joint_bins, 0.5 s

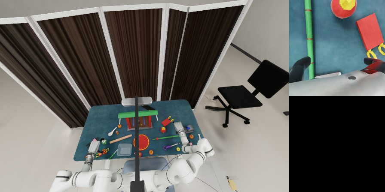R joints 28 -79 11 -80 -58 59 -34, 462 -358 106, 23 14 -96, 97 9 25, 96, tips -1 75 134, -7 159 136, -14 82 80, -29 82 69, -48 84 66. L joints -8 -68 1 -86 92 84 0, 310 381 176, 30 -52 -80, 93 -2 36, 96, tips -1 69 132, 9 156 139, 14 82 76, 29 81 63, 47 85 58. Camera -106 -20 1255, 69 -2 -73, -7 -100 -4

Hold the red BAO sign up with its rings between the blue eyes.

177 103 130 179 176 83 89 255 128 128 128 128 128 128 128 128 128 128 128 128 128 128 128 128 128 128 128 128 128 128 255 128 128 128 128 128 128 128 128 128 128 128 128 128 128 128
